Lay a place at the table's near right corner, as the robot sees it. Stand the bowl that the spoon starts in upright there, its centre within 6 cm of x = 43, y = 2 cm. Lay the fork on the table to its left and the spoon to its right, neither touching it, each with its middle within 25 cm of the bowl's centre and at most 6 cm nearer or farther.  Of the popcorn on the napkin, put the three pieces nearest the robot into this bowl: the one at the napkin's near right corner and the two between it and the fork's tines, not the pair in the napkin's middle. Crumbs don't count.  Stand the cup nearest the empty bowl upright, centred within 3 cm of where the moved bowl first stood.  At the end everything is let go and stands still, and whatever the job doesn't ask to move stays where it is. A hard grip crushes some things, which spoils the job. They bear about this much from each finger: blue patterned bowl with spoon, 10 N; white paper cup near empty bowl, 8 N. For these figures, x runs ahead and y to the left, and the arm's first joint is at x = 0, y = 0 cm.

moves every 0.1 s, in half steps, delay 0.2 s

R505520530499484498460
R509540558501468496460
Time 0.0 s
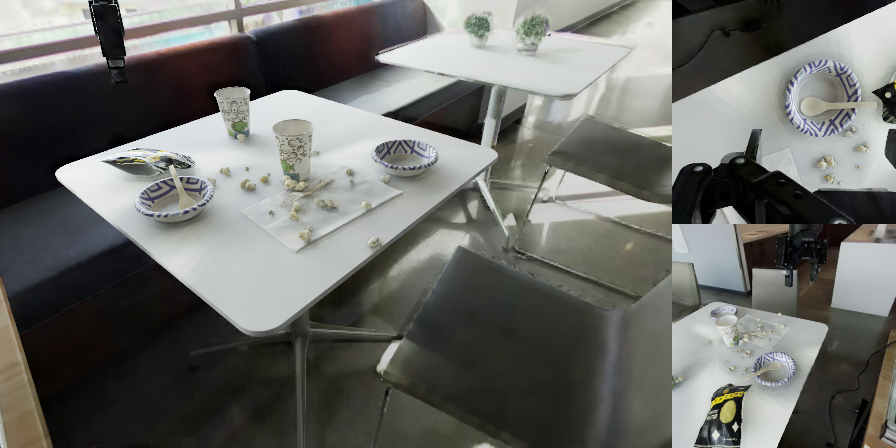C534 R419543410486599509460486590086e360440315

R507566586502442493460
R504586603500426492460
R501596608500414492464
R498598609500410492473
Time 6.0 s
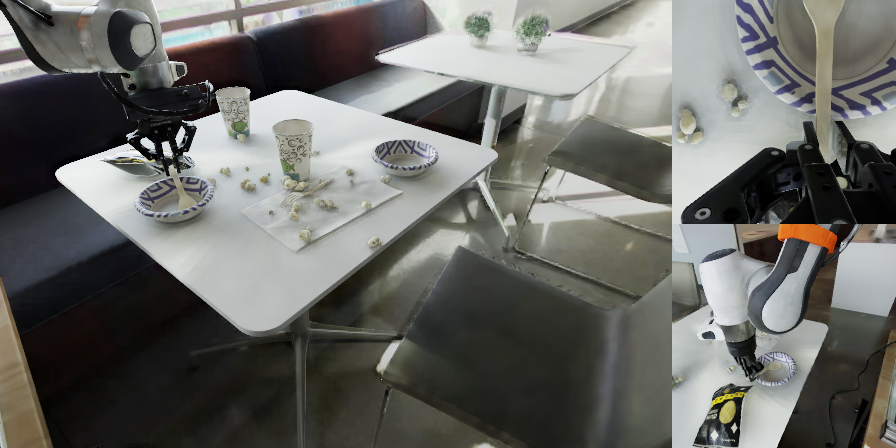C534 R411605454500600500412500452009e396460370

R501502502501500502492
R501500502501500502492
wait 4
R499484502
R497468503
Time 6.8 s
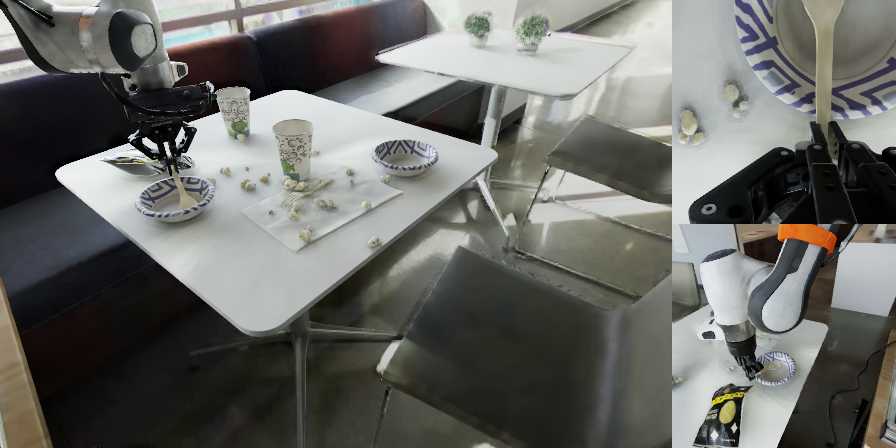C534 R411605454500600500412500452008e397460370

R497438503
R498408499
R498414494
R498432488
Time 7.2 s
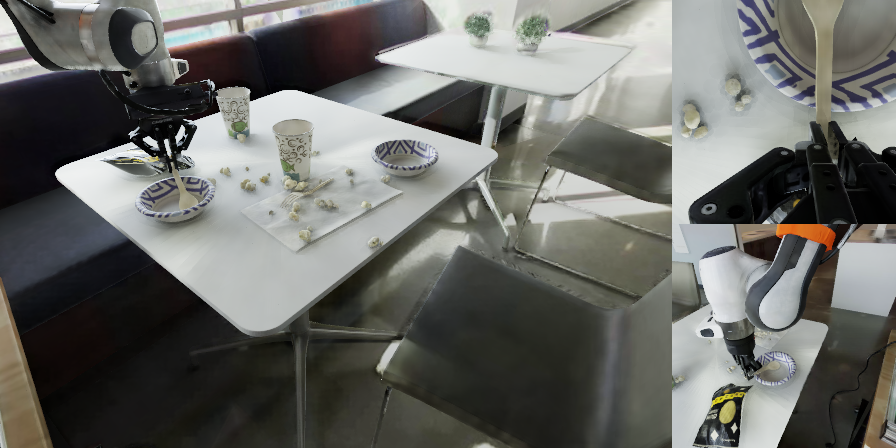C534 R411601456499600502412500452008e396459368

R497458484495498497492
R494478481495498497492
R494486481494498500492
R494488481
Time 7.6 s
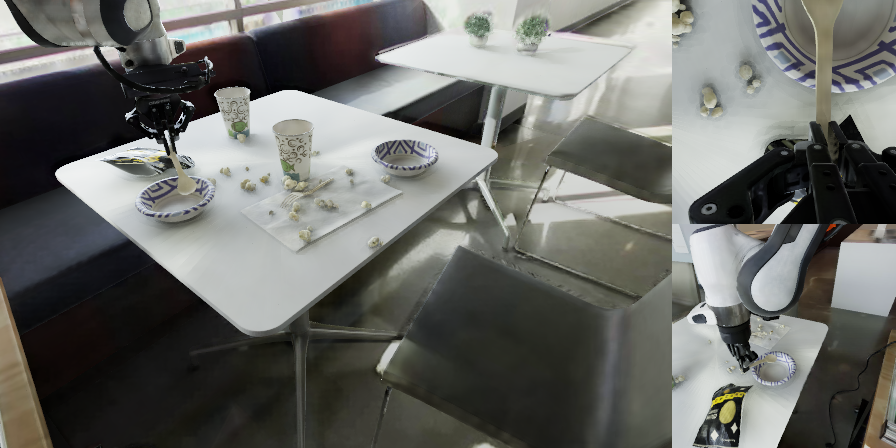C534 R412594457499600502412501452008e395456365

R495486485
R497486490
R498490492
R498494494
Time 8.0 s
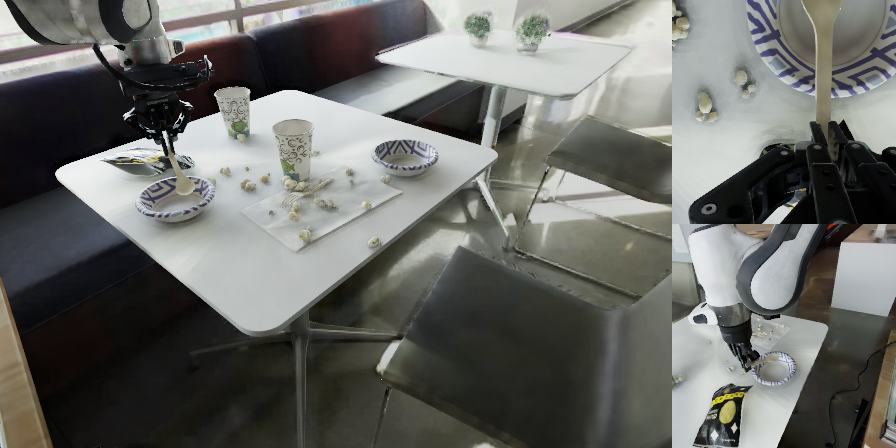C534 R411594455499600500413499451008e394455365

hold
hold
hold
R499502502
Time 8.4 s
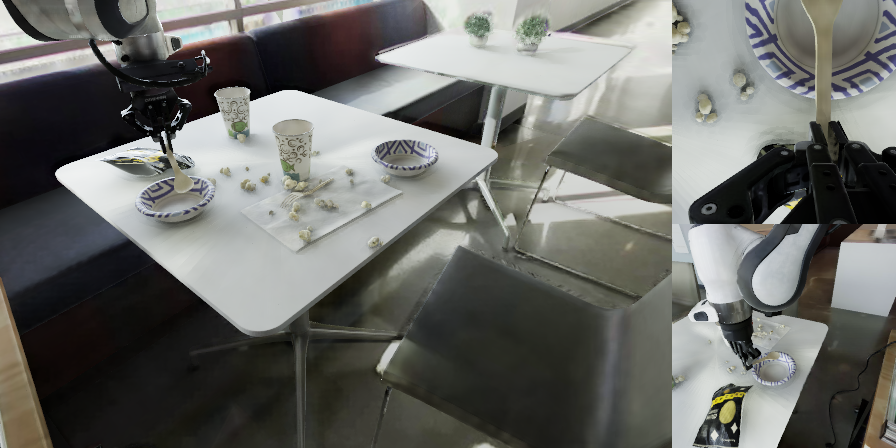C534 R411592454500600499413499451008e394454364

R499502504
R499502504
R499502504
R501502504
R501502504
R501502504
R516498478500508500492
R534494454498518501492
R572494420494534500492
R604494393491548498492
R632496376487560500492
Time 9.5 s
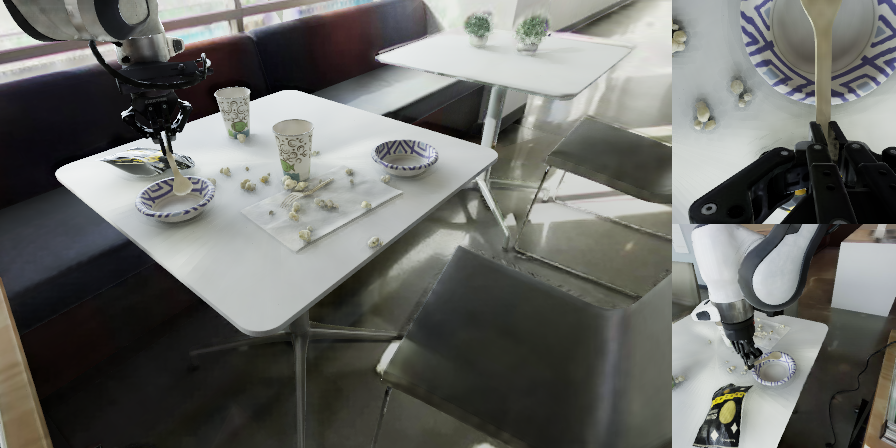C534 R414593451498600498410498456008e394454362

R643498371485566500492
R647500372485570500492
R646504376484572501492
R647506378484572501492
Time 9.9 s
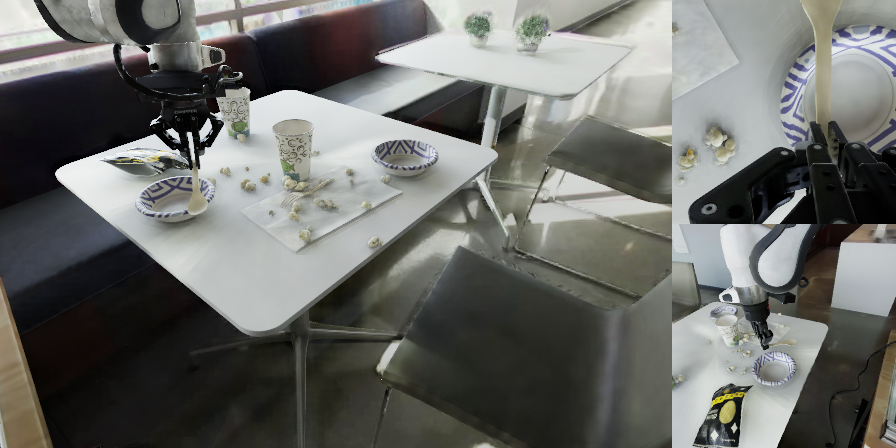C534 R438594431496600492401495489008e398452356

R648508382484572503492
R652510389484574503492
R658514394484574503492
R665522396484574503492
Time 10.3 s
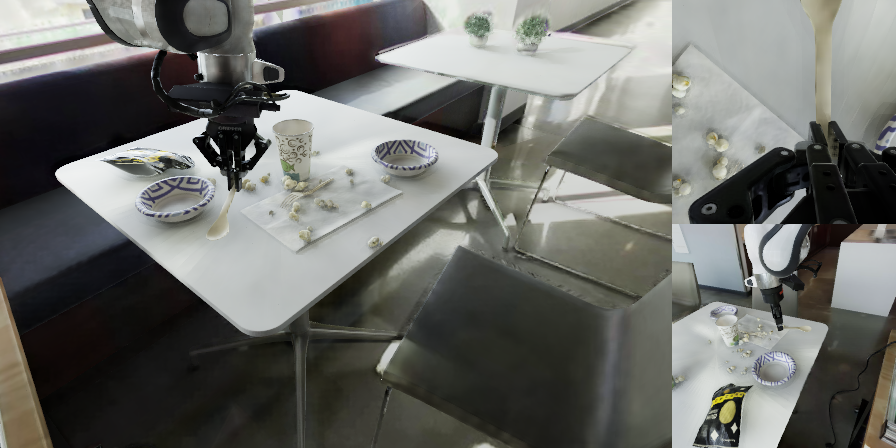C534 R458593413492599488402494521008e404453353

R669530396482572503492
R653556406482574503492
R635582415480578504492
R583596443483566505492
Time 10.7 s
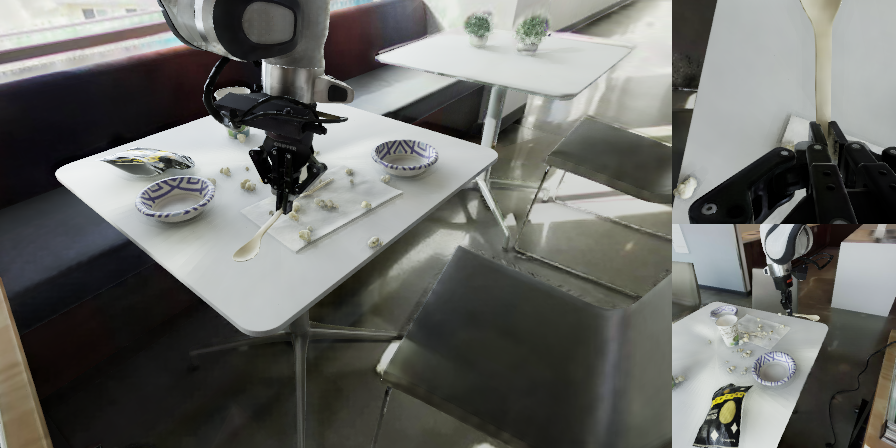C534 R481595395486598485416496554008e413457352

R543600468485552505492
R509582487489534503492
R494560495492520500492
R494538495495512497492
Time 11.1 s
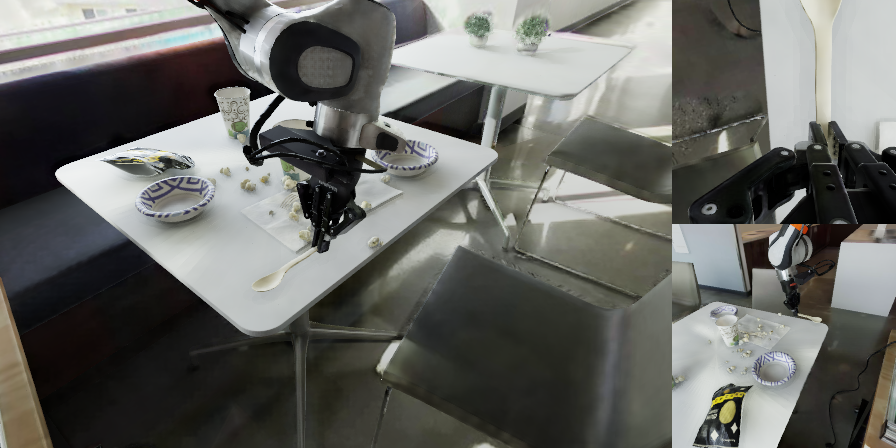C534 R488608387478596484434497575008e422466354

R497524497497508497492
R501516498497508497522
R501512498497506497522
R503512497497506497521
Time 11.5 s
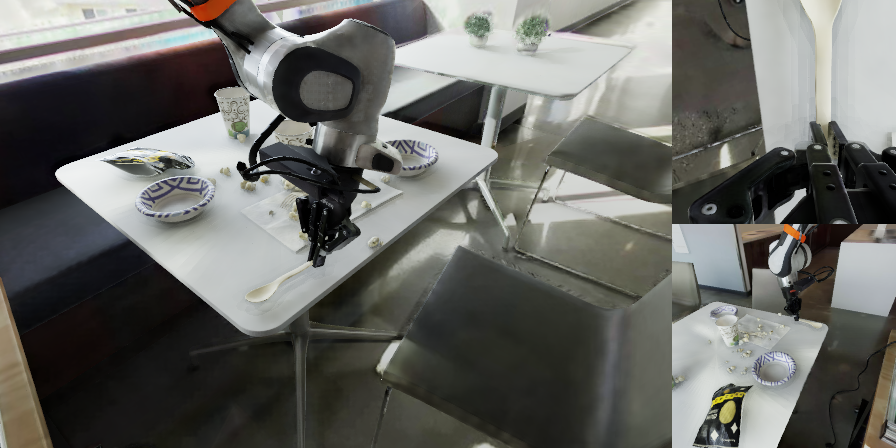C534 R487611386477596483436498577009e424468356

R503512497497506497512
R503512497497506497500
R503512497497506497500
R503510497499504496500
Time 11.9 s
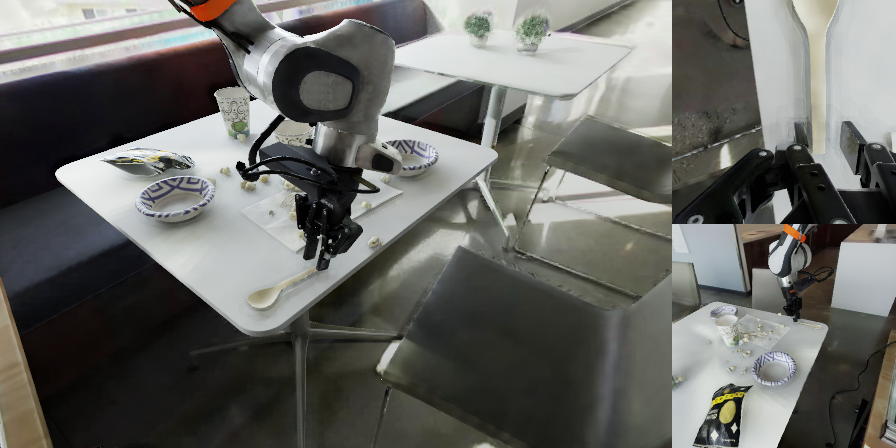C534 R487611387477596483436498577030e424468356

R503508497
R503504495
R501502496
R501498496
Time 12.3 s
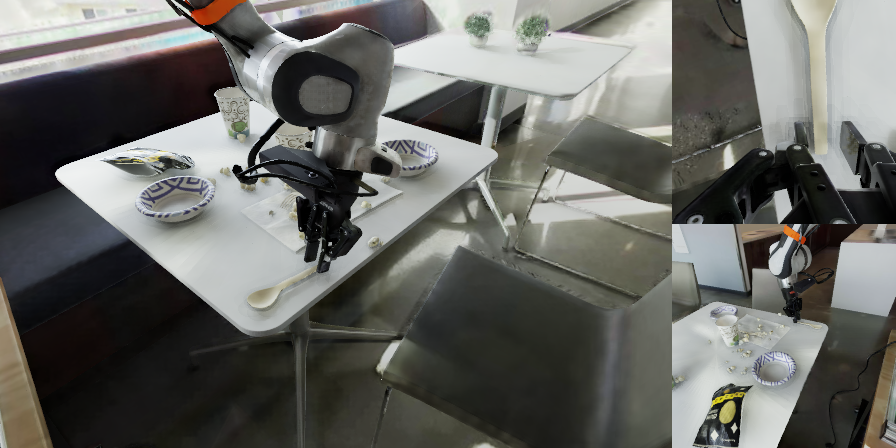C534 R488612387478596484438499579030e424469356

R501498498
R501498498
R501498496
R501498496
R501498496
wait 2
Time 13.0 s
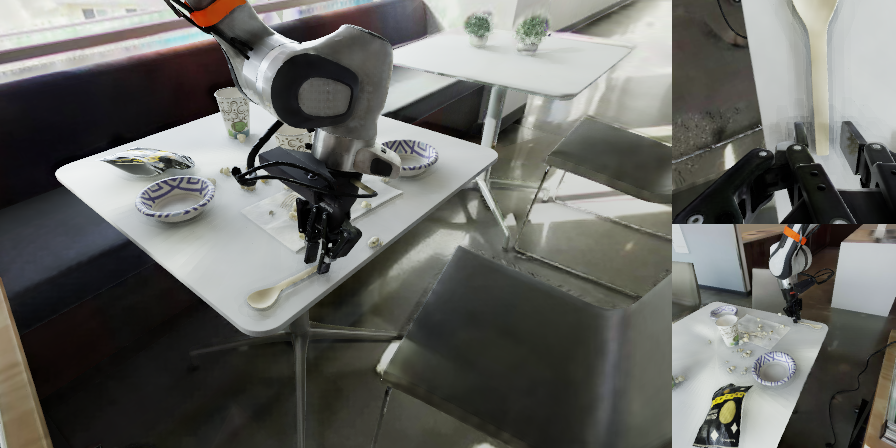C534 R488613386478596483438499578030e424468356

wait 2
R486462494
R473428485
R444400502501500498525
R417382521503500497525
R379406557505498494522
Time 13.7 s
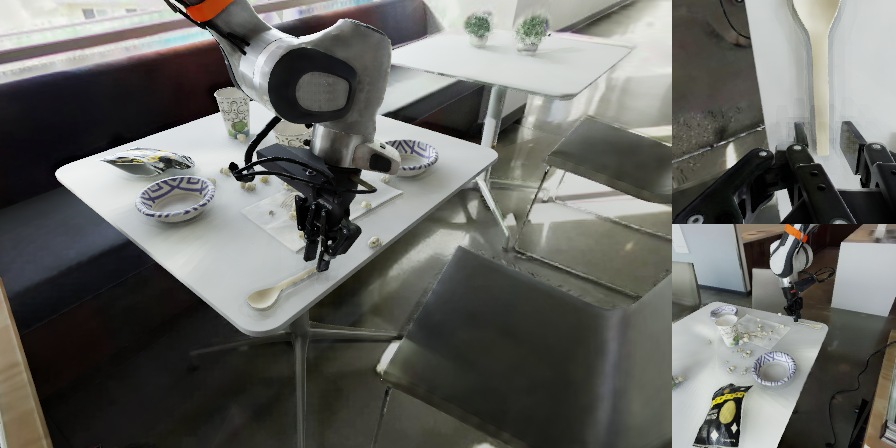C534 R487608386479597484438500578033e421465354

R350440585508498491513
R333470603509496489500
R331490610511496488500
R334496609513498488500
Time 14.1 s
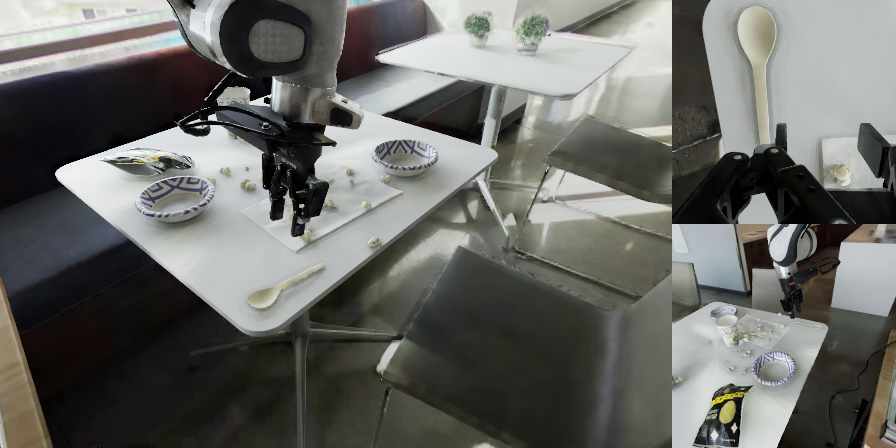C534 R470597397484598487437500577055e409455352

R343494608513498488500
R345492610515500487500
R346490612515500487500
R354488603513500488500
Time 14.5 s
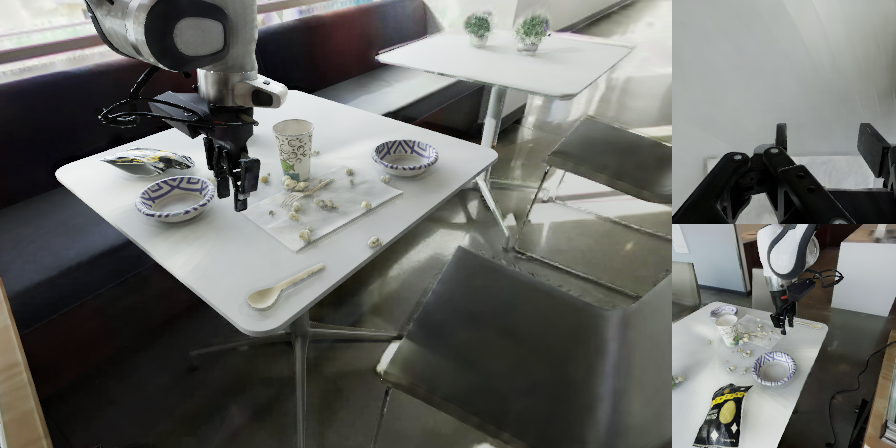C534 R446597415492599492435501576055e399451354

R362488596511500488500
R394488570508500491500
R419486550506500492500
R457488523
